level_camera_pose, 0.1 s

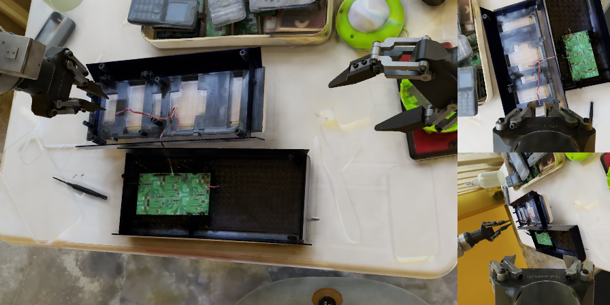R -54 649 199, -87 49 -5, 47 80 -37, 84. L -418 743 265, 16 99 2, -27 6 -96, 15. Camera 853, -29 93 22, 96 29 0
R487662300413549495547580463084 L396686316516599502473506404015

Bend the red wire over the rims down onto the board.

R487662300413549495548580463085 L395688317519598501482504402016
